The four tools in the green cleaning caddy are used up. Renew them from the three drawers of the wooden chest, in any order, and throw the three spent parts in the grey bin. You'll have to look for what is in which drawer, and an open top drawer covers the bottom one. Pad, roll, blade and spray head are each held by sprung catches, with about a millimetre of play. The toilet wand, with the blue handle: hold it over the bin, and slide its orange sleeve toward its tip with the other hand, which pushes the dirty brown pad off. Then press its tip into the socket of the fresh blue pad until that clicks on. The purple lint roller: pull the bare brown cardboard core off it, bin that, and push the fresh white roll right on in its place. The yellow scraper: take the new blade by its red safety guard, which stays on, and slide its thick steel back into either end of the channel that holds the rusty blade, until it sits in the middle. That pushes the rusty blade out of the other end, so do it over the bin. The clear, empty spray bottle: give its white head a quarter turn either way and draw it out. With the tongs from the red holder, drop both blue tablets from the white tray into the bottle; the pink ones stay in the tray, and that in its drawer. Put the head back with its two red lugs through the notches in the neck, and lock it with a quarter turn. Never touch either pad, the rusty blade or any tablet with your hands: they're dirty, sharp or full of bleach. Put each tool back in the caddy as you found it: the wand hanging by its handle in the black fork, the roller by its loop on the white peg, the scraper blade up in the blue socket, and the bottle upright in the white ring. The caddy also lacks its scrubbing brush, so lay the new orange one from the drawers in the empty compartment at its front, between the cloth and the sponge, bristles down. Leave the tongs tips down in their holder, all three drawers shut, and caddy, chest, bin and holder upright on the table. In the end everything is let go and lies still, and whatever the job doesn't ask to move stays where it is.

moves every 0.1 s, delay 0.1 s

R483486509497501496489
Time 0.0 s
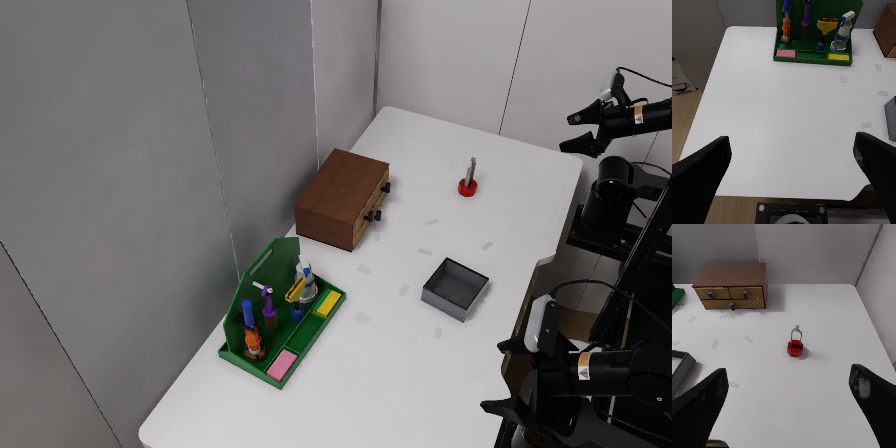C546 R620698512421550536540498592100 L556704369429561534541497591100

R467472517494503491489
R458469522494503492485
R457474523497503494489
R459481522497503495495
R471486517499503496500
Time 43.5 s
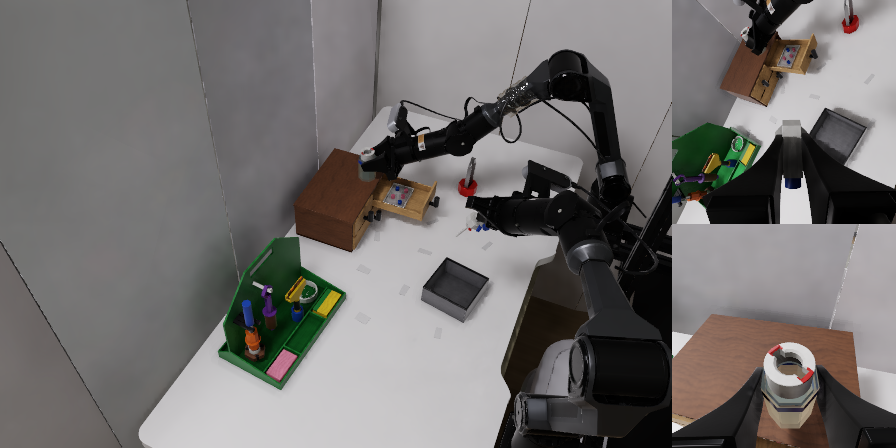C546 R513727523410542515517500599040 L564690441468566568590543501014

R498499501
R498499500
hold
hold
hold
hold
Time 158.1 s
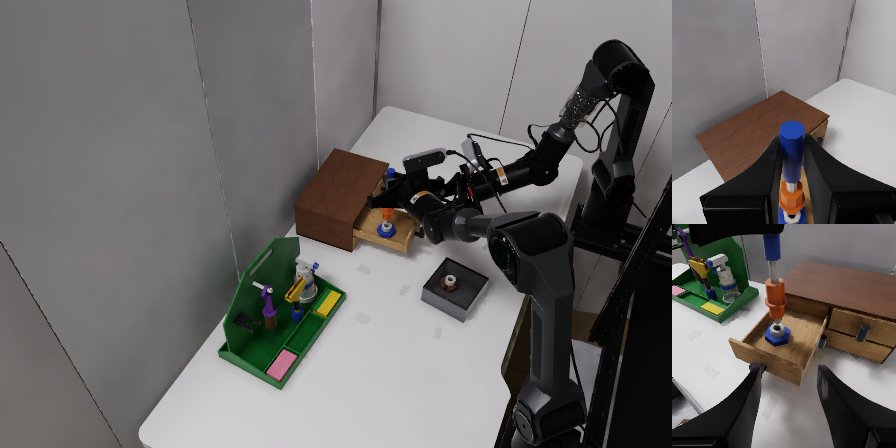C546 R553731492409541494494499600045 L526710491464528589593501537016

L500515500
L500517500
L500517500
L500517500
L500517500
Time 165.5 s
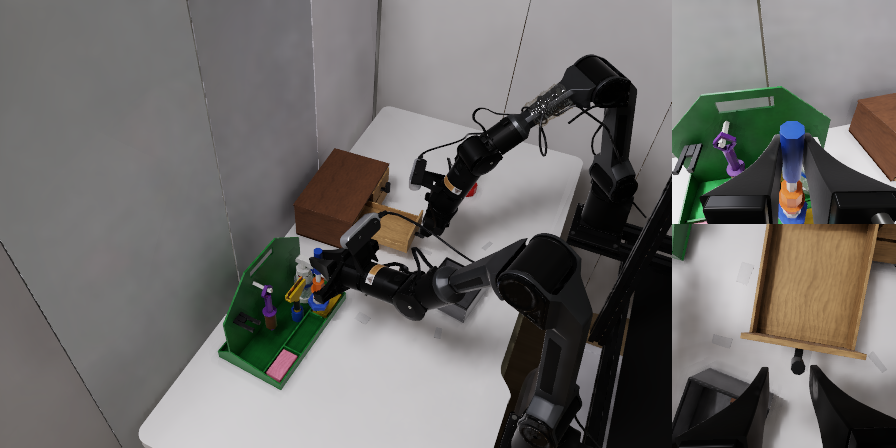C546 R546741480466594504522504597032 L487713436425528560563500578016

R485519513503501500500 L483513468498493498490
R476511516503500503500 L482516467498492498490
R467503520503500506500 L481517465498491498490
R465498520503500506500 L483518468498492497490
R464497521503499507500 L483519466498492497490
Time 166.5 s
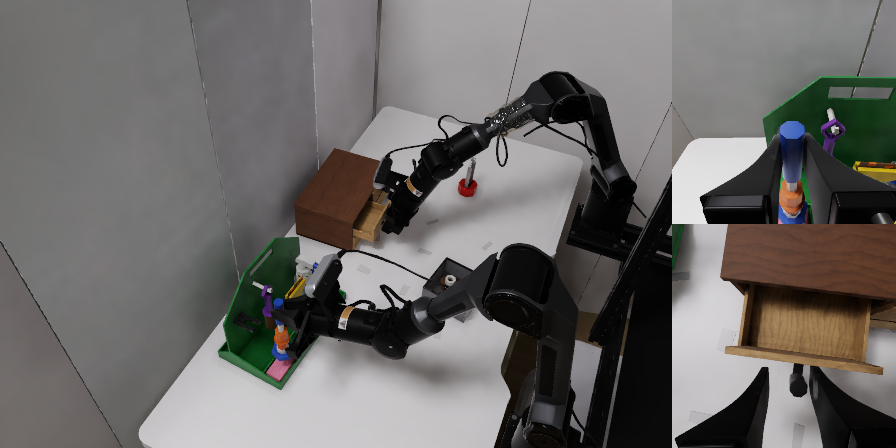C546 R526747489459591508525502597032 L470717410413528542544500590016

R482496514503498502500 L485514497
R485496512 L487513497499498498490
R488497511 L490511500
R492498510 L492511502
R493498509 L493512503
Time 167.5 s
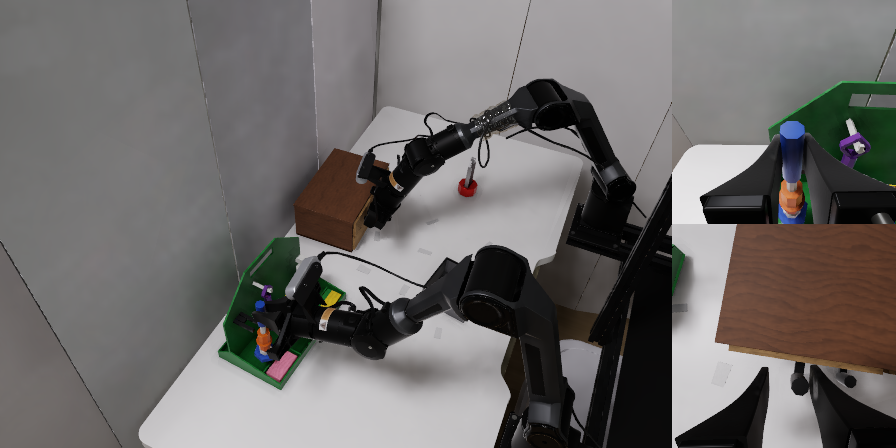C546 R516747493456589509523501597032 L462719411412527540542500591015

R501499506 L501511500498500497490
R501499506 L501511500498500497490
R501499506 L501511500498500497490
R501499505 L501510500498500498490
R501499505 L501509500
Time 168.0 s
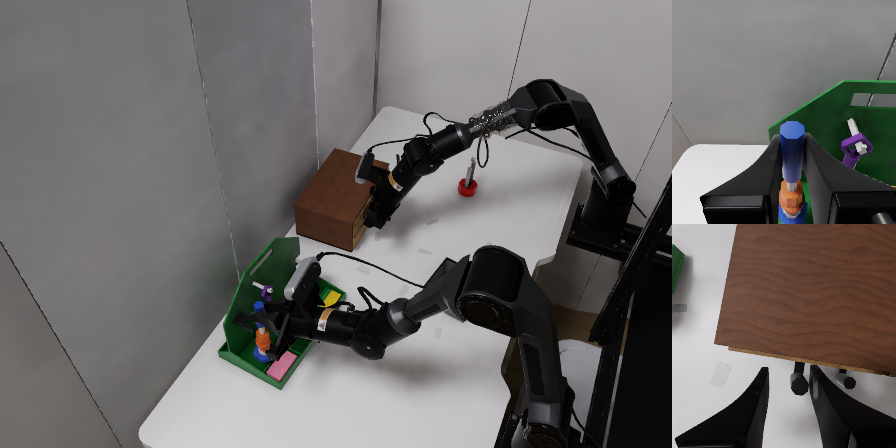C546 R516747494456589509522501597032 L461720411413527540542500591015

R500499504 L501506500
R500499503 L501504500
R499498502 L501502500
R499498501
hold
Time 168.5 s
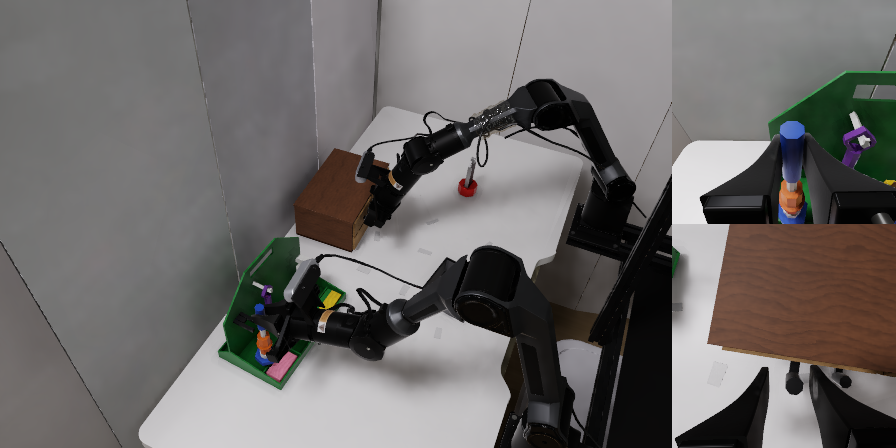C546 R516747495457590510523500597032 L462722411413529540542501591015

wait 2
R513495504 L497501503
R527491507 L494502505
R525492506 L494500505
R521503509 L493498505
R519511515500501500495 L493498504
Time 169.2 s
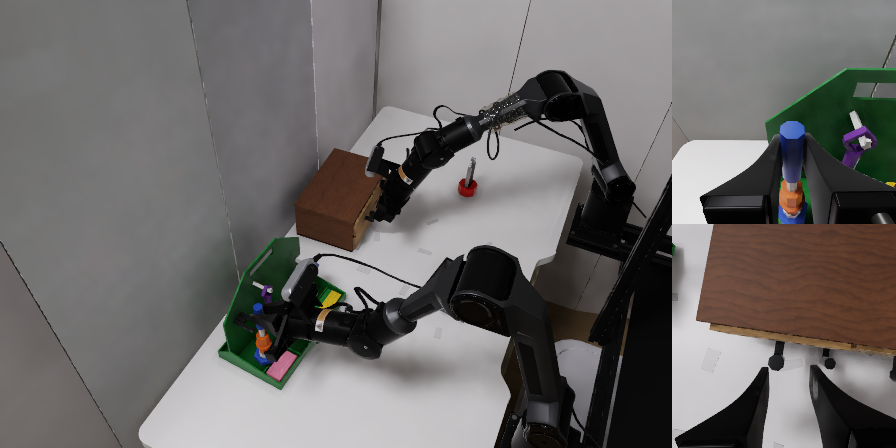C546 R522744497457590509523501597032 L461723412413530540542501591015

R518516518500501500495 L493498504
R515515515 L494498504
R512511509 L495498503
R508506503 L496498502
R505503499 L494498503
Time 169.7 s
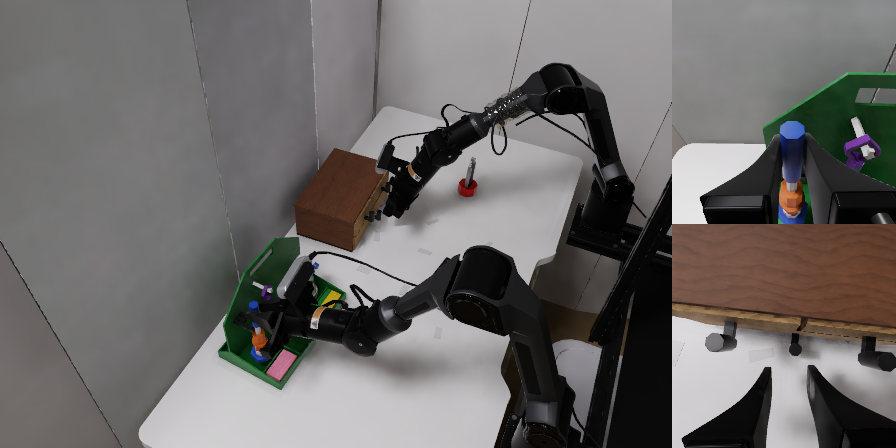C546 R528750505457590511526501597028 L459723414413530540542501591015

R503501496 L492497505
R503501495 L490497505
R503501494 L493498504
R503501494 L495501502
R503500496 L497504502
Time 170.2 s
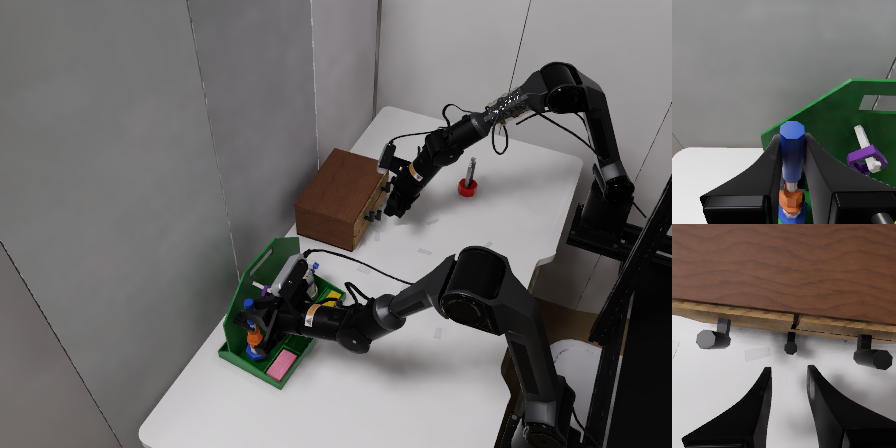C546 R528750506457590510525501597028 L456724415413530540542501591015

R502500497 L497505502
R500500497 L497502501
R500500497 L497500501
R500500498 L498500501
hold
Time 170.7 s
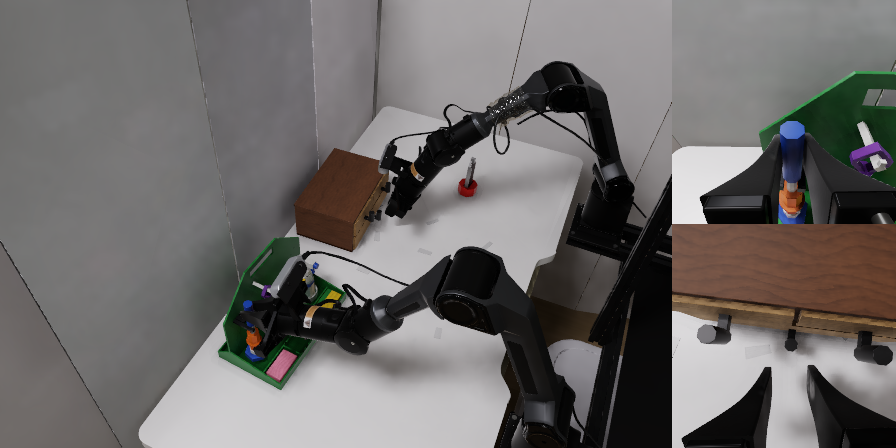C546 R529750505457590510525501597028 L456725415413530540542501591015

hold
hold
hold
hold
hold
hold
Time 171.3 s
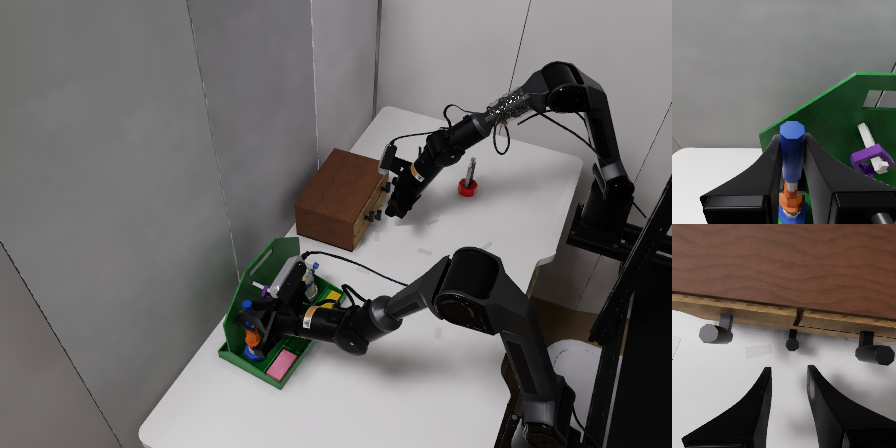C546 R529750505457589510525501597028 L455725416413529540542501591015

hold
R492508503 L500500500500500500514
R484517506 L500500500500500500507
R480520508 L500500500500500500518
R481520509501499500500 L500498500500500500512
R488513507 L500498500500500500507
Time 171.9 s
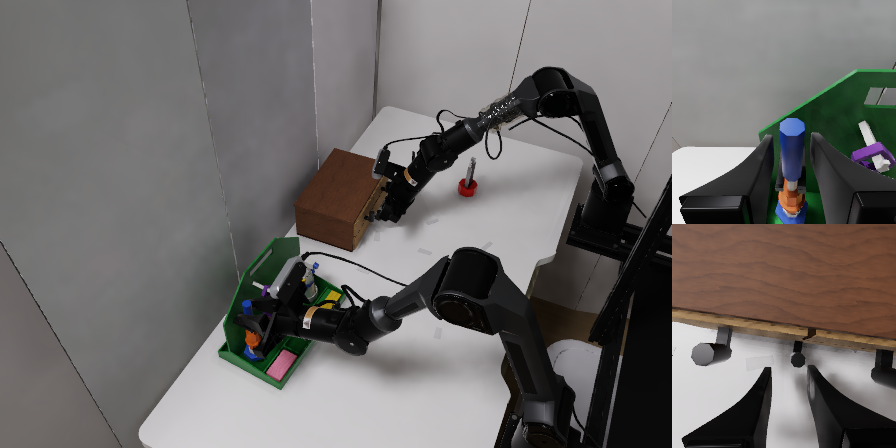C546 R525754505456589510523500597028 L455726416413529540542501591032

R493507505
R496503504499501500486
R497502504499501500486
R497502503500501500493
R497503501
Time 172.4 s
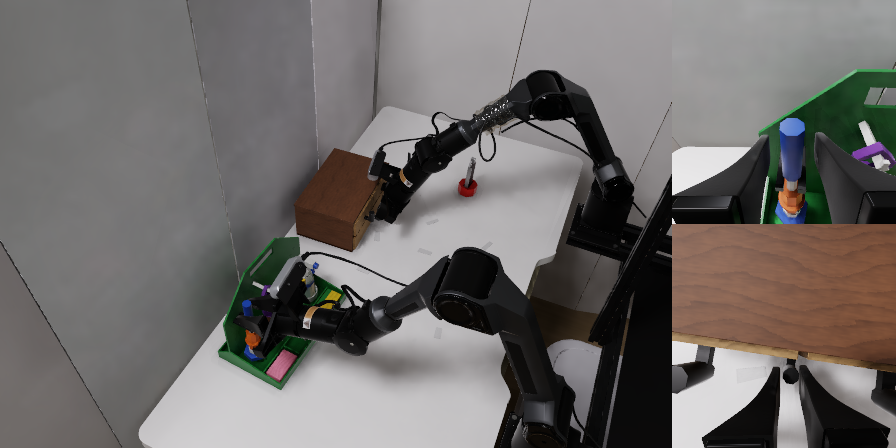C546 R523756507456589510523500597015 L455726416413529540542501591036

R498502501
R499502500
R500501500499501500493
R500501500499501500493
R500501499500500500495
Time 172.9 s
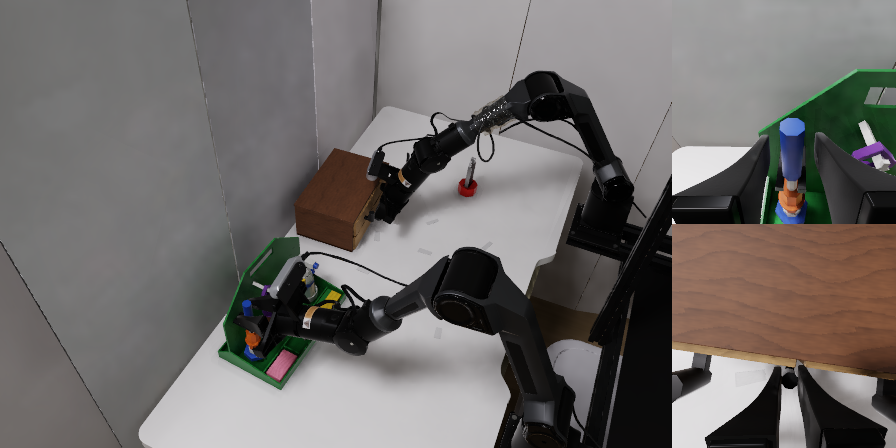C546 R523756508456589511523500597013 L455726416413530540542501591036

R500501500500500500495
R500501500500500500495
L506498497
L511497495
R506501497499500499490 L524495489
R513501494499500498490 L534494485
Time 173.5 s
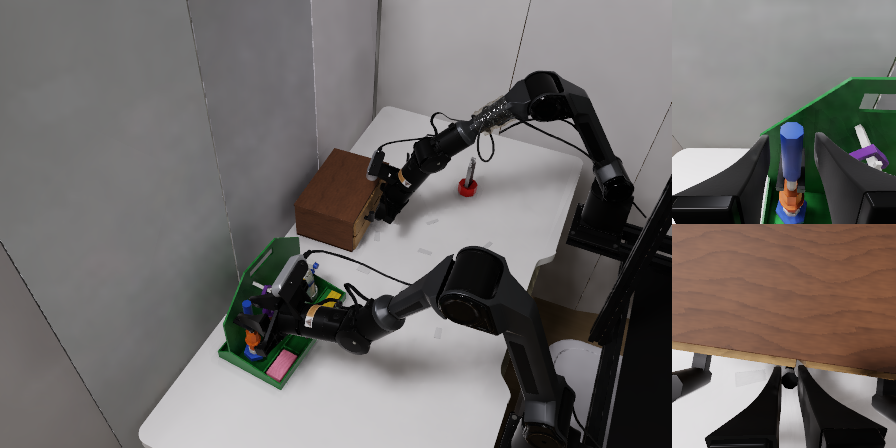C546 R523756508456589511523500597013 L457724415413529540542501591036

R516501493 L534493485
R528502487499500495490 L521495490
R538503482498500493490 L510498495
R537503483498500492490 L504501498
R538503483498500492490 L503502498
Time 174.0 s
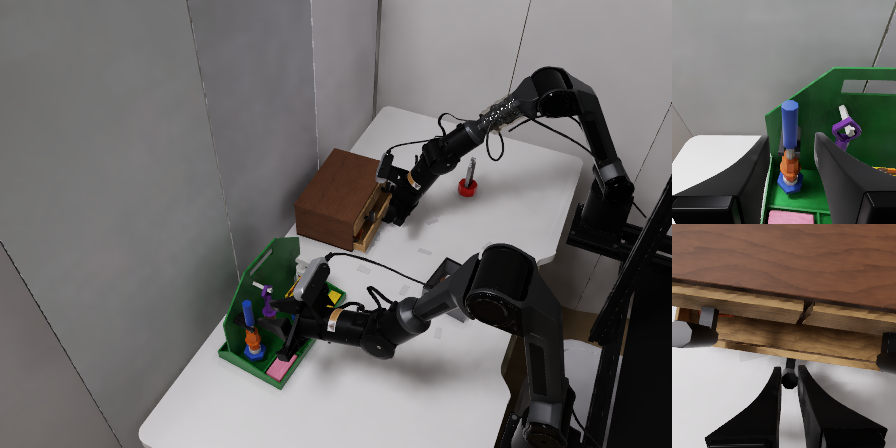C546 R530756505459591509523501597013 L466721411413530540542501591036

R539503483499500492490 L503502498
R539503482499500492490 L503502498
R529503486499500493490 L502502499
R525503488499500494490
R525503489499500494490
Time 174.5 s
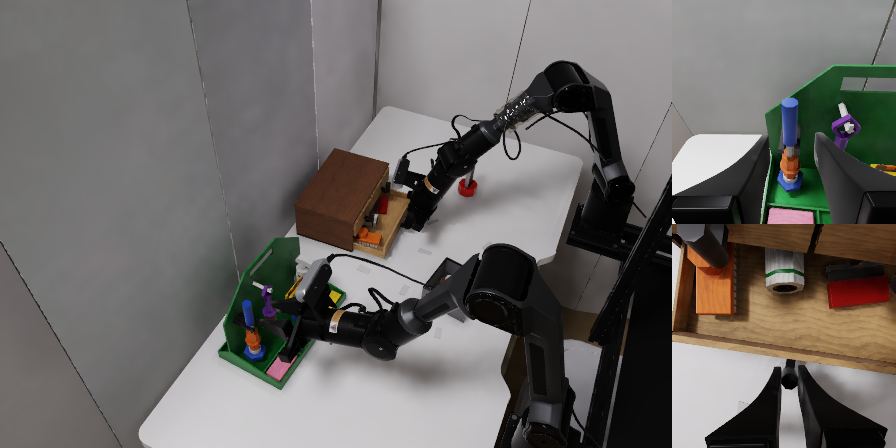C546 R540756500464593508523501597013 L467721411413529540542501591036

R525503488499500494490
R523503489499500494490
R521502490499500495490
R520502490499500495490
R520503491499500495490
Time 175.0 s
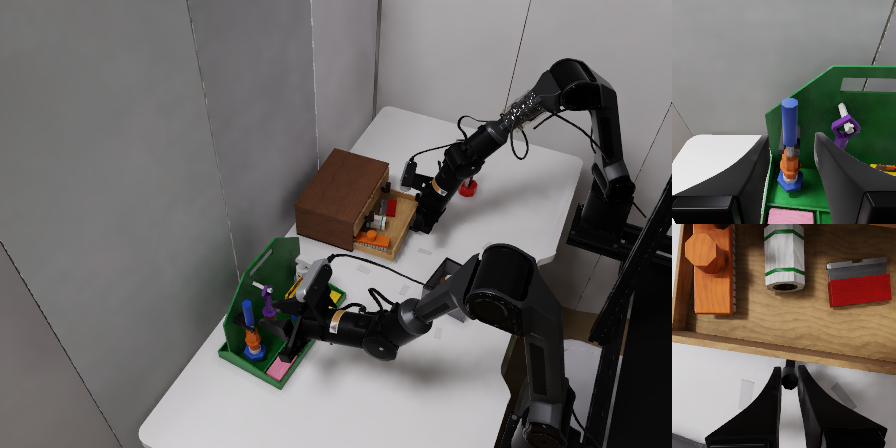C546 R545757498467594507523501597013 L467721411413529540542501591036

R519502491499500495490
R519502491499500495490
R516502493500500496490
R513502494500500496490
R511502494500500497490
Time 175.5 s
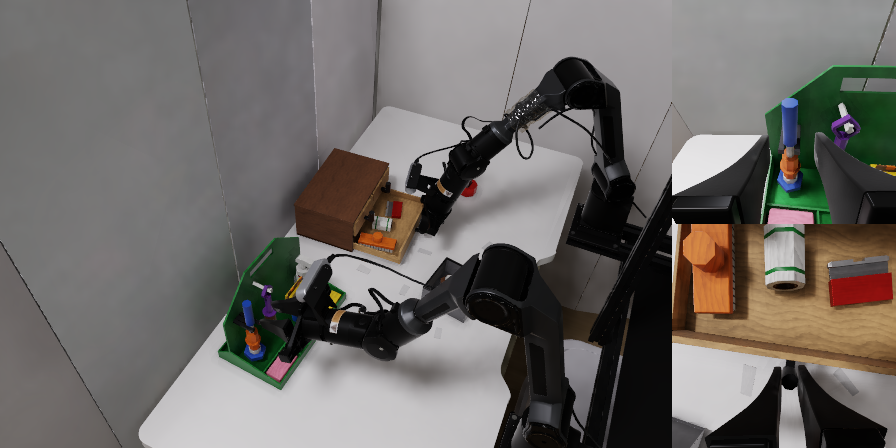C546 R548757496469595506523501597013 L467721411413529540542501591036

R510502495500500497490
R510502495500500497490
R510502495500500497490
R509502496
R506502498
R504502499
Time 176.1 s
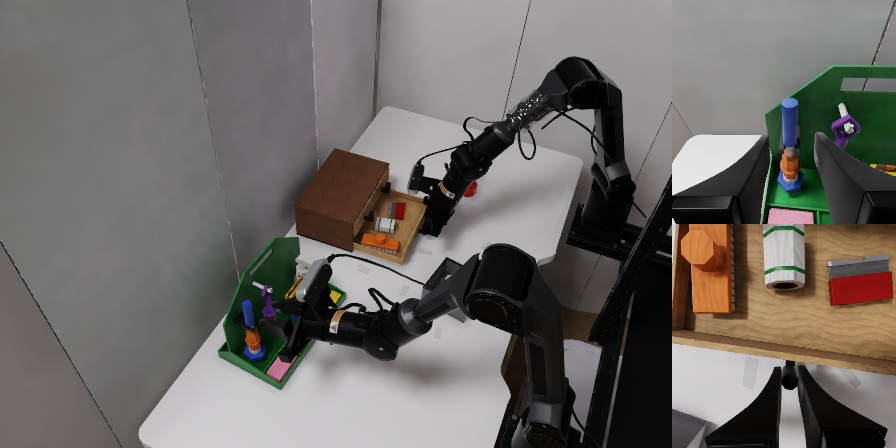C546 R550757495471595506523501597013 L467721411413529540542501591036

R502501499
R502501500
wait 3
R500501500500499500514
R500501500500499500513
R500501500500500500509
R497499505
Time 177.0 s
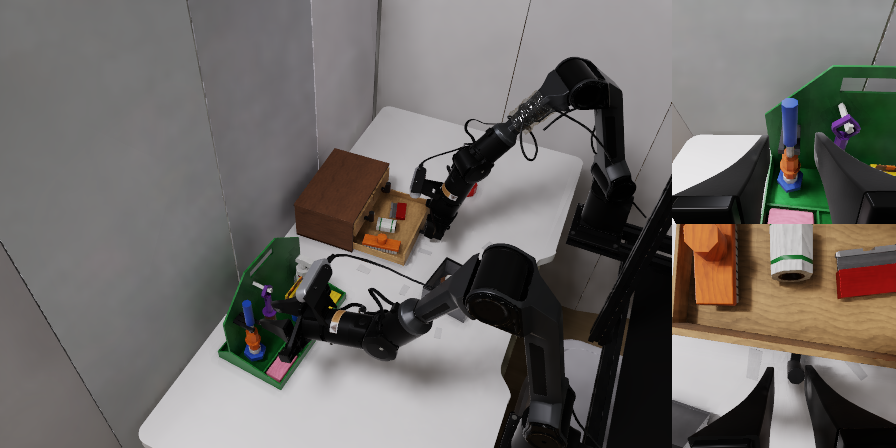C546 R552757493472596505523501597024 L467721411413529540542501591036

R496498506
R496498505
R495476505500499502507
R494455505500496504507
R487444509501490509520
R481444510500486513517
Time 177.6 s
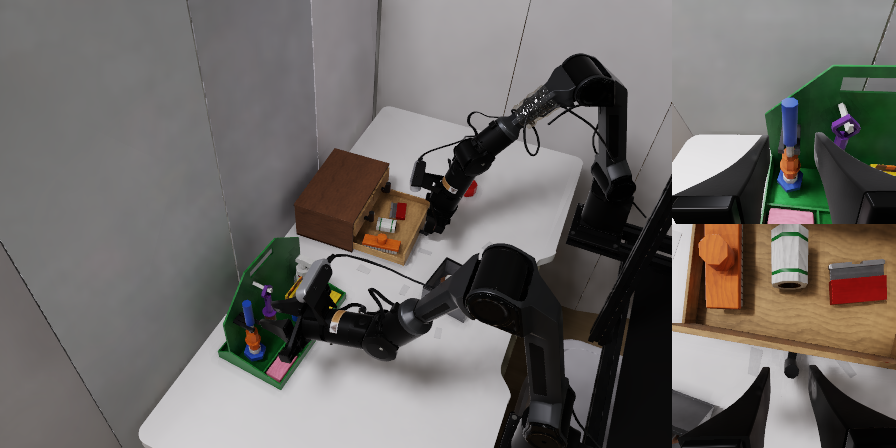C546 R551751494471595505519501598035 L467721411413529540542501591036

R478448514502483516524
R478449515503482517517
R483463510502488514507
R487477504501494509500
R491487501500498506500
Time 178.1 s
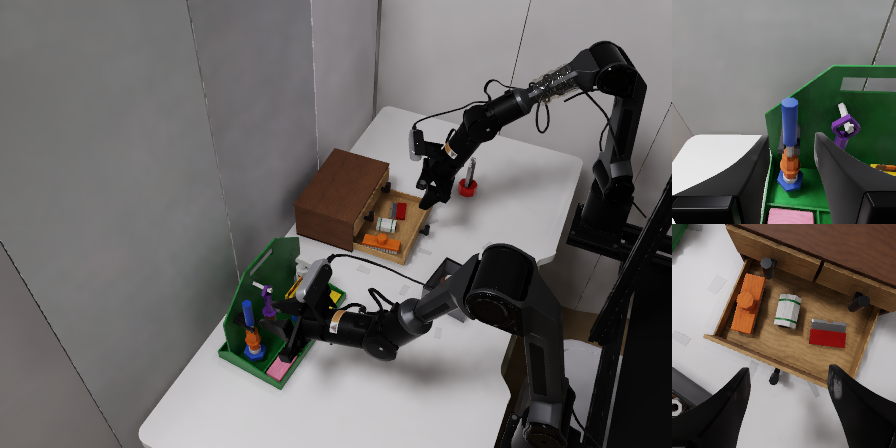C546 R545735500456590499499500600063 L467721411413529540542501591036

R493489500500500504500
R493490500500500504500
R494490500500500504500
R495492500500500504500
R496494500
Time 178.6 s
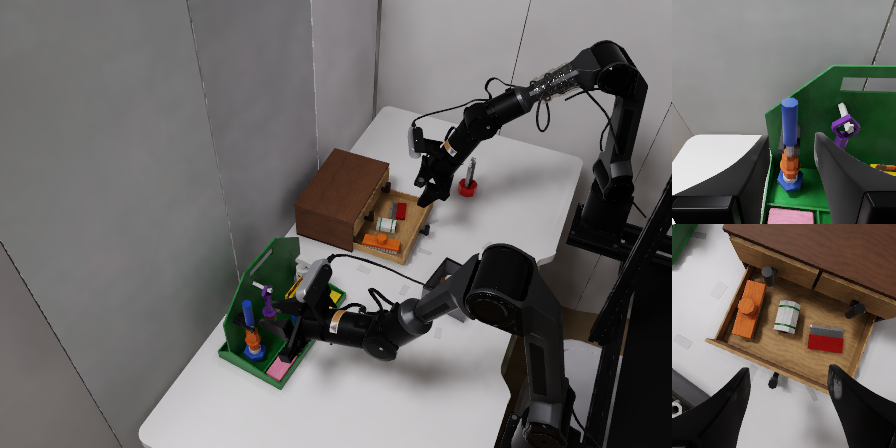C546 R544733500454589499498500600063 L467721411413529540542501591036

R498497500
hold
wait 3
L509504512499506499500
L518509523498513499500
L518509523498513499500
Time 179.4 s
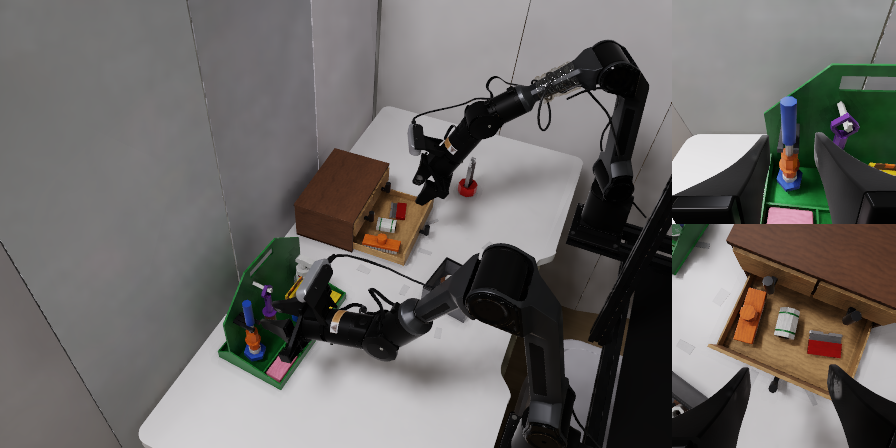C546 R543732500452588499498500600063 L468722412414530541544501590036

L521510528499516499500
L523510532499518499500
L519508526499515499500
L522509529499516499500
L524510531499518499500
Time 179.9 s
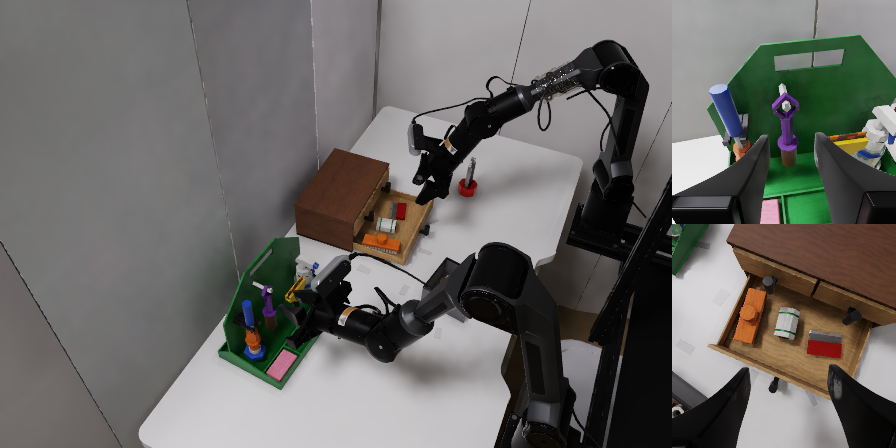C546 R543732500452588499498500600063 L476726422425532558562503578036

L520509526499515499500
L522509528498516499500
L523509531498517499500
L518506526499514499500
L519506529500516499500
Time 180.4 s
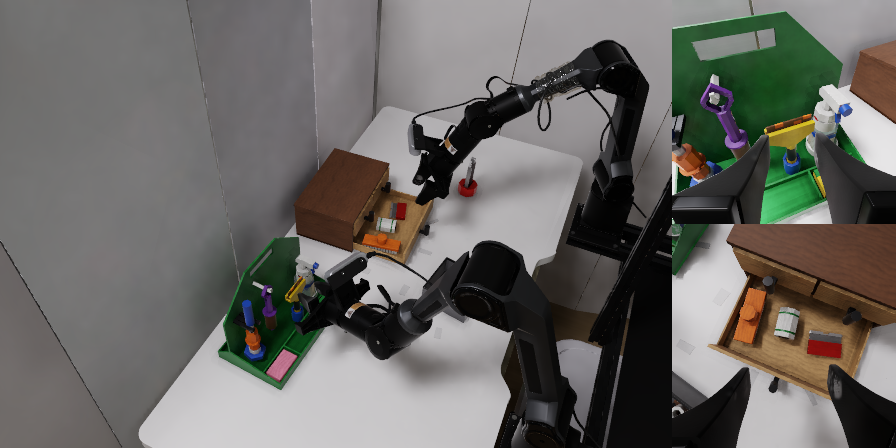C546 R543732500452588499498500600063 L485732433440536571578504563036

L521505532500518500500
L517503527500515500500
L519504529499516500500
L521506531499517499500
L517505526499514500500
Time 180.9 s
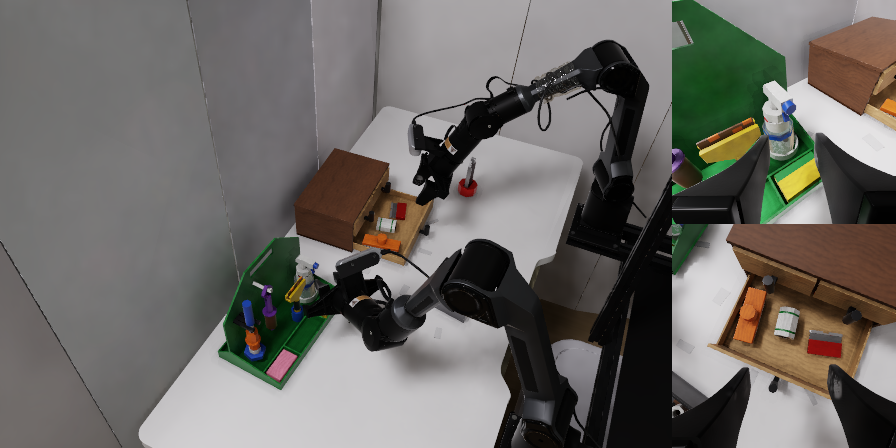C546 R543732500452588499498500600063 L493735443458539582589504544036

L519506528499515500500
L521507531499517499500
L517504526500514499500
L520505527499516499500
L522506530499518499500
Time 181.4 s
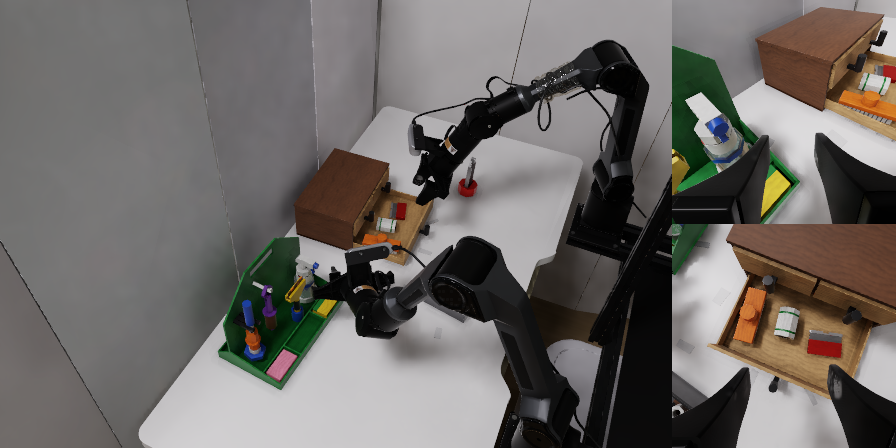C546 R543732500452588499498500600063 L502740454477541588597503524036

L518505525499514500500
L520506527499515499500
L521507530499517499500
L517504525499514499500
L519505525499515499500
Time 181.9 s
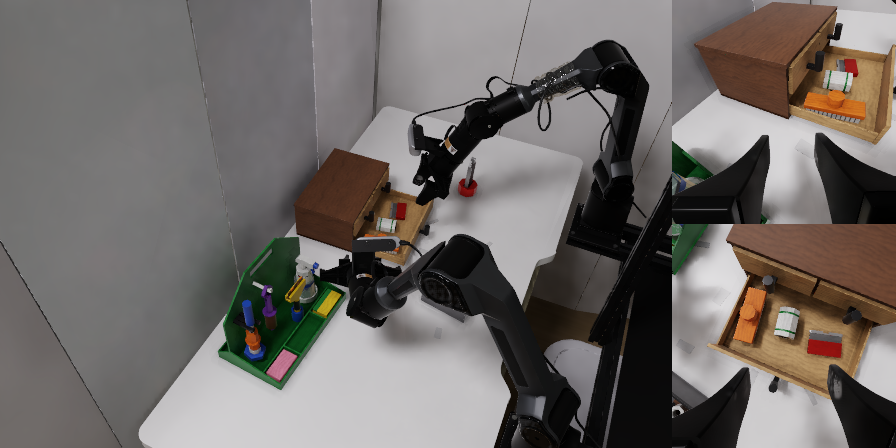C546 R543732500452588499498500600063 L511744465497544590600503502036

L518505524499514499500
L518505524499514500500
L513502517499510500500
L510501514499508500500
L509501513499507500500
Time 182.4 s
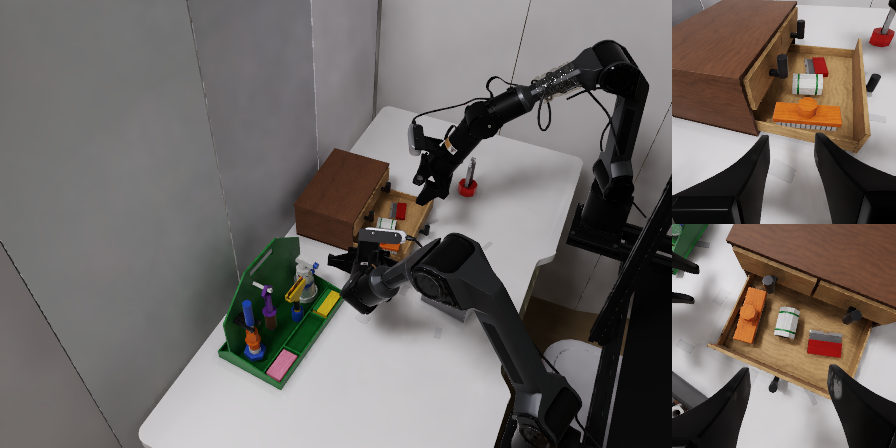C546 R543732500452588499498500600063 L518747473514545588599501484036

L509501513499507500500
L508501512500507499500
L506500511500506499500
L505500510500505500500
L505499509500504500500
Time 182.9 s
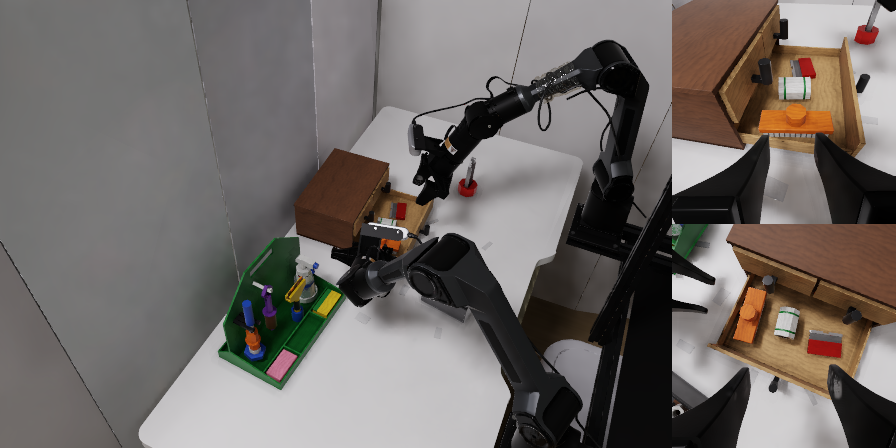C546 R543732500452588499498500600063 L521748477522546586597500475036

L505499509500504500500
L504499508500504500500
L502498506
L501497504
L500497503
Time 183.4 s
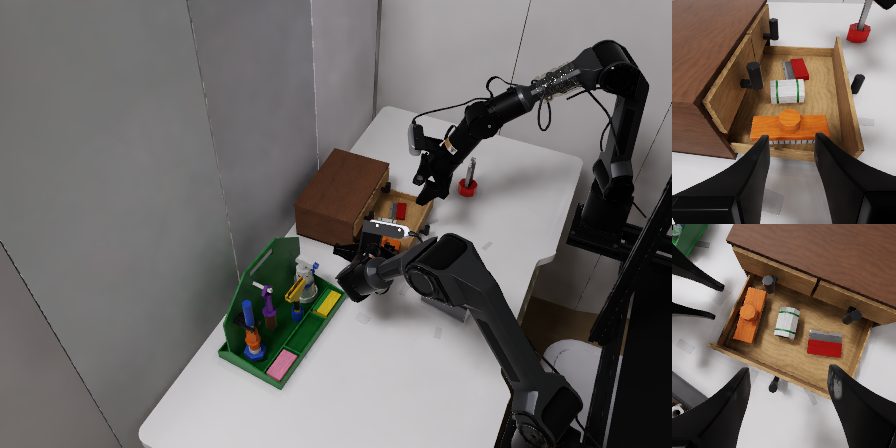C546 R543732500452588499498500600063 L523749479526547585596500471036

L500497503
L500497503
L499497503
L499497502
L499498501
hold
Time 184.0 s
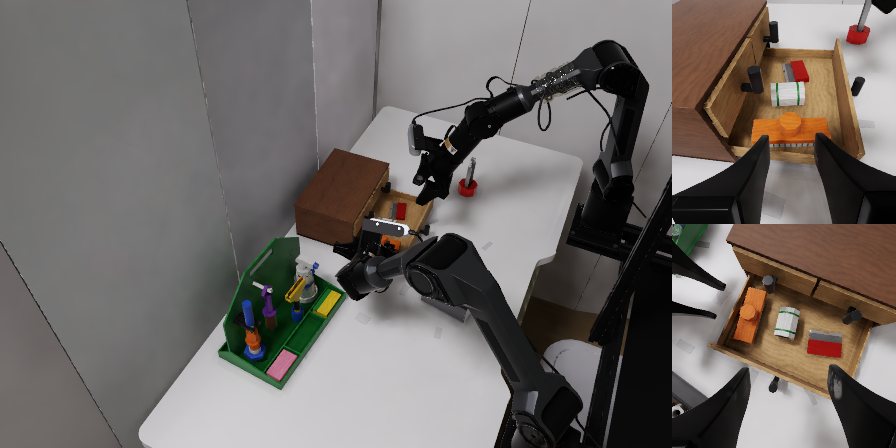C546 R543732500452588499498500600063 L523748479526546585596500470036

hold
L502504508
L504507515
L506509518
L503509515
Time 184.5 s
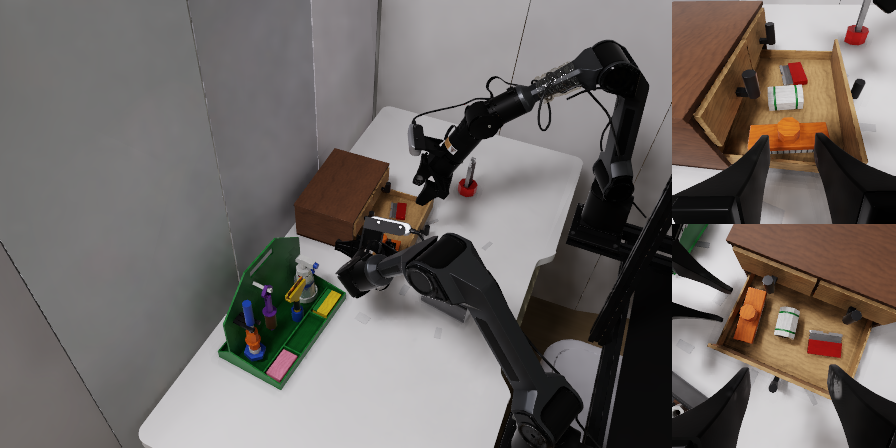C546 R543732500452588499498500600063 L525750482528546584595500468036

L499508512
L497507510499497500500
L496506509499497500500
L496506508499497501500
L497506508499497501500
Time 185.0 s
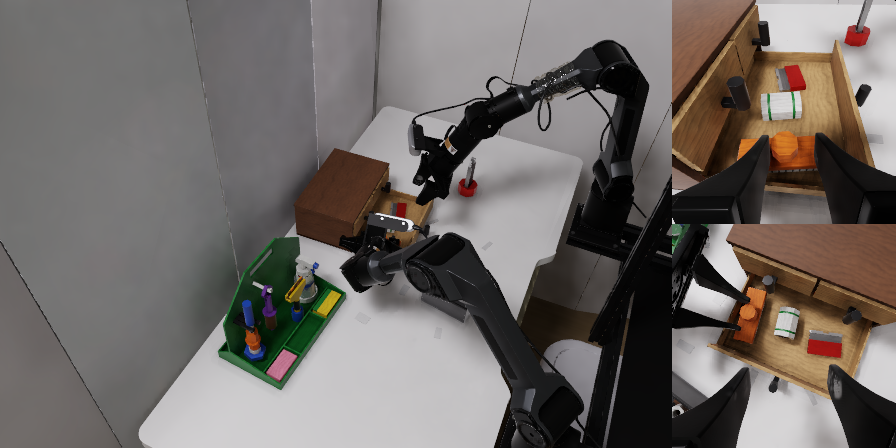C546 R543732500452588499498500600063 L527752487529546584595500468036

L497506508499497501500
L497505507500497500500
L495504504500497500500
L494503502499497500500
L495502501499497501500
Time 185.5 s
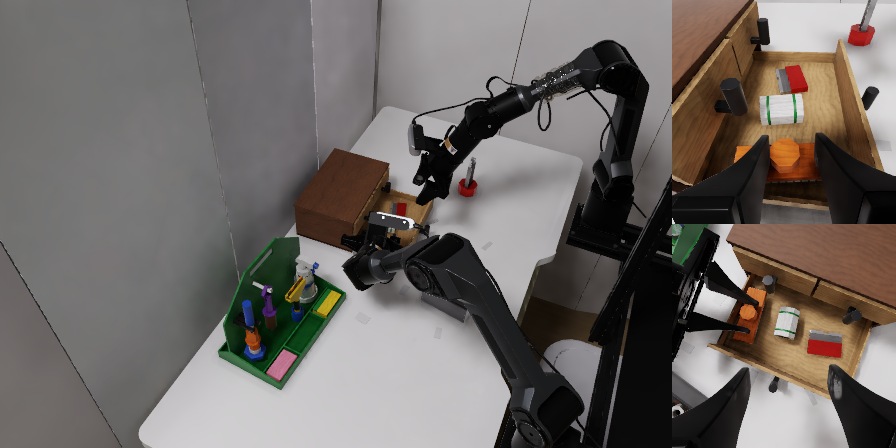C546 R543732500452588499498500600063 L527754489528546584595500468036

L495501501
L495501500
L495501500
L496501500
L497500500
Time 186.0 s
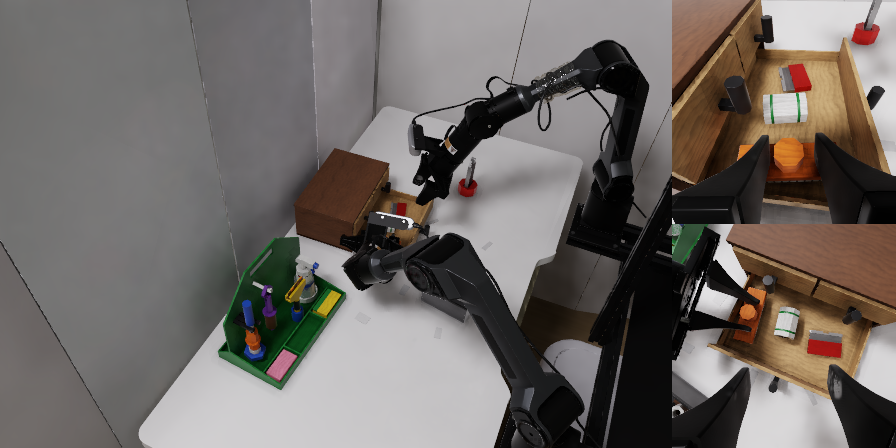C546 R543732500452588499498500600063 L527754490527546584595500470036

hold
hold
hold
R497502503503499503500 L500500500500500500485
R494504506507497506500 L500500500500500500485
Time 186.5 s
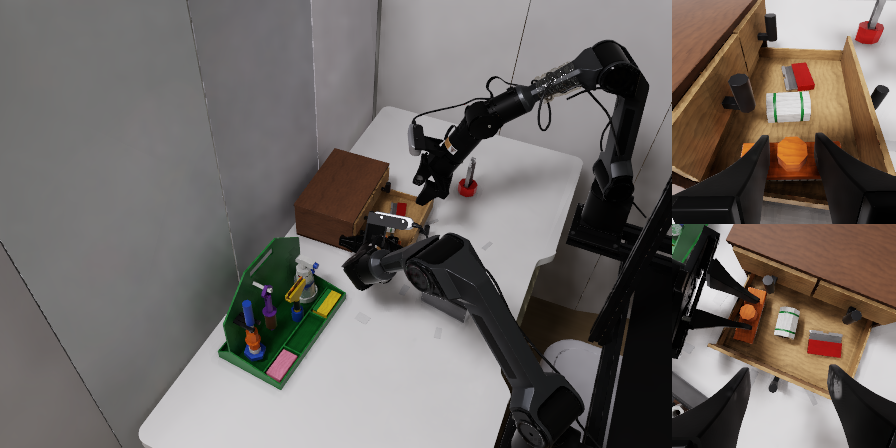C546 R543732500452588499498500600063 L526754490526547585596500471032

R493505504508495508500 L500499500500500500485
R492505500508493509500 L500499500500500500491
R493506494507490509495 L500499500500500500492
R493506490506489509495 L500500500500500500492
R495506486505488509500
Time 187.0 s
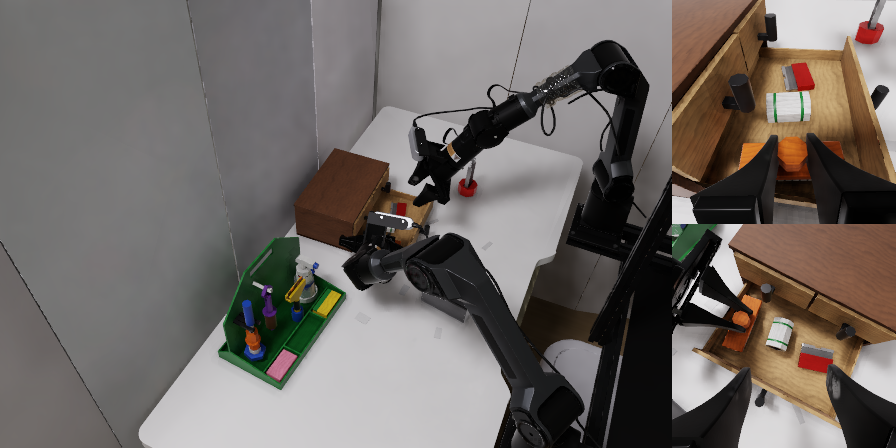C546 R541734501442581503490489599060 L526754490526547585596500471022

R496506483503487509500
R498506481502487508500
R498505480503487508500
R500505479503486508495 L502485499
R501505478502486508495 L503470498
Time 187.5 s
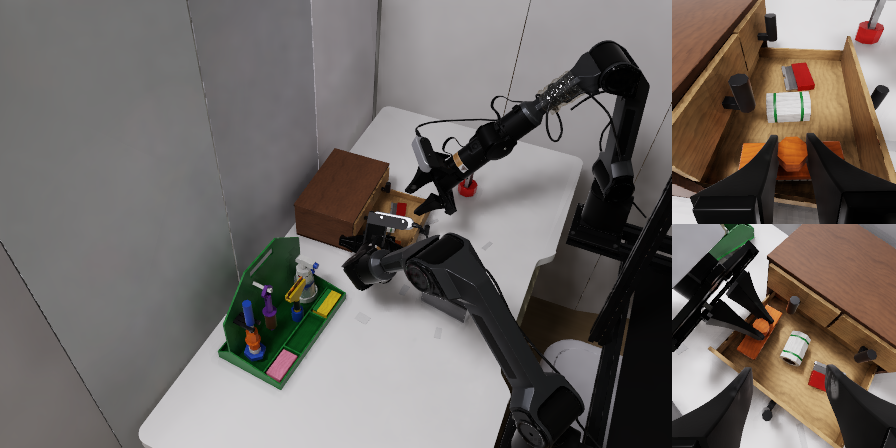C546 R540735495432573496475483595058 L526754490526547585596500471022

R501505484502490505500 L503473499
R502504484501491505500 L504470494502497498490
R503505483501490505500 L505469488503493495490
R503505484501491504500 L505473488503493495490
R505505481501490505500 L501474482504488495490
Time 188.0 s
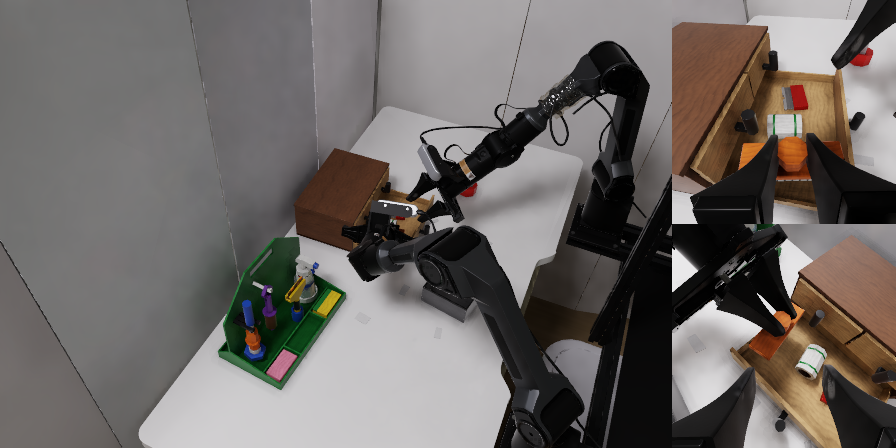C546 R541735489427567488465478591054 L527742487523544587597498475022

R507505477501488506500 L498477474505483494490
R509505473500486506495 L495482465504478494490
R511504472499485506495 L492485460503477495490
R508504479499489504500 L491490472502483497490
R510504478498490503500 L488494471501483498490
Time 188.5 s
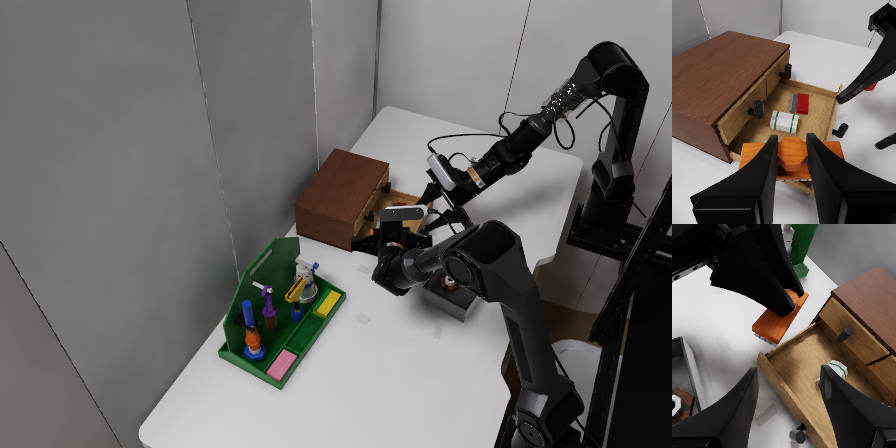C546 R544735481424560476453474584050 L528733476504540592600492499022

R513505475496489503500 L486496467501481498490
R511505479497491502500 L489498473501485499490
R513504477496490501500 L483499473500484500490
R516504474495488501500 L478500470500482500490
R513504479496490500500 L482500476500485500490
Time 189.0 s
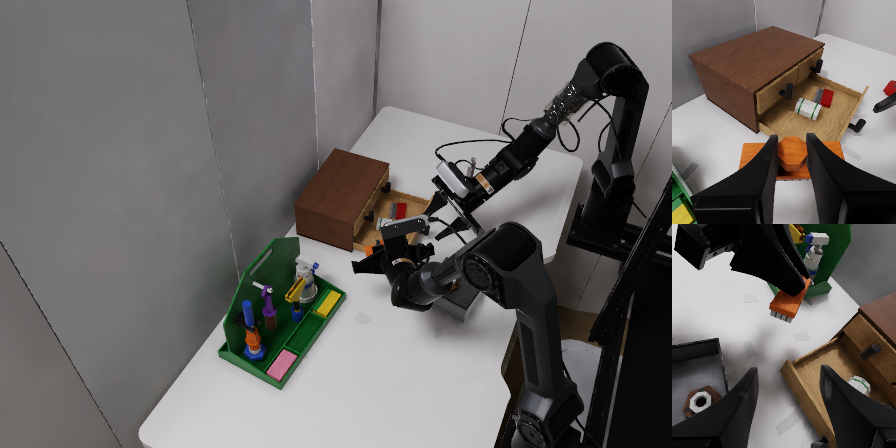C546 R548735473424555464444474578050 L523732464484540590597489522022

R515504478495490500495 L476501476500484501490
R518505476495489499495 L470502476499483501490
R517505479495491499500 L474502480500485501490
R518505478495491498500 L470504480499485501490
R519504478494490498500 L466505479499484502490
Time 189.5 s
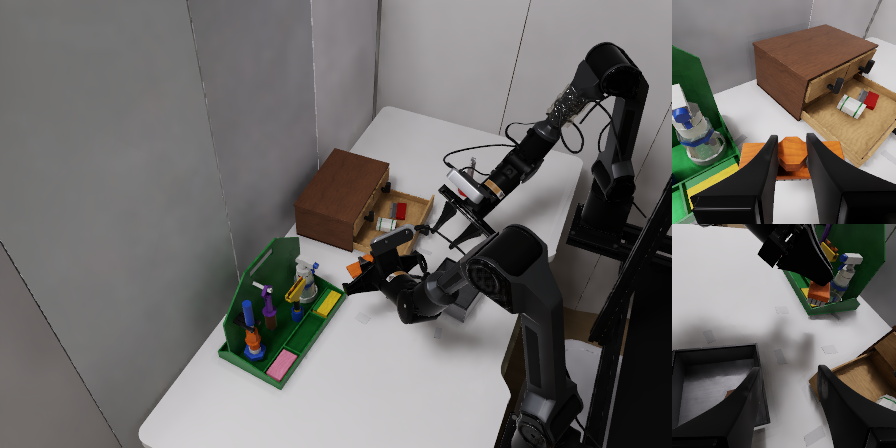C546 R553734465429550451435476572045 L512733455463541584589490544022

R519504479494490498500 L468505480499485502490
R521504478494490497500 L466508477498484501490
R522504479494490496500 L466512475497483501490
R521504480494491496500 L468512476497484501490
R522504480494490496500 L468512474497484501490
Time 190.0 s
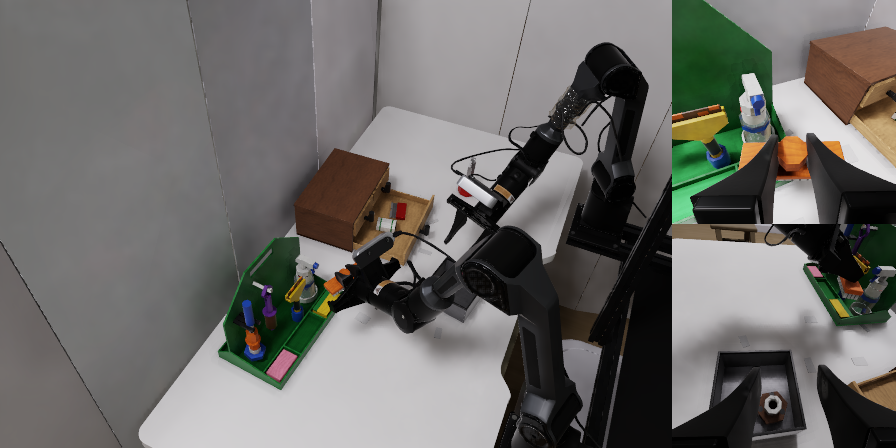C546 R561734458436547440426482565045 L500736446445542572578494563022

R524503480494490496500 L467511472497483501490
R523504482494491495500 L470510474497485501490
R516504487496494496500 L472510474497485501490
R509504492497496497500 L475510476497487500490
R505505495499498497500 L478510478497488500490
